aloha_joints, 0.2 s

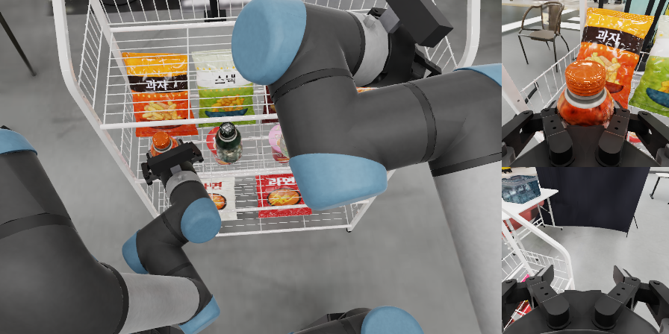R joints -169 -116 99 -85 -149 76, 321 -266 810, 27 -82 -50, -95 -31 0, 85. L joints -239 -80 155 -180 -29 -74, 454 174 362, 81 35 -47, 39 -92 0, 60. Camera -13 -1 1238, 42 -3 -91, -7 -100 0
[-4.173, -1.403, 2.712, -3.139, -0.510, -1.283, 0.71, -2.955, -2.027, 1.725, -1.485, -2.602, 1.322, 1.00]

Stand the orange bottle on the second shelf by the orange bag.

[-4.055, -1.146, 2.662, -3.560, -0.550, -1.030, 0.24, -2.954, -2.027, 1.719, -1.476, -2.604, 1.328, 1.00]
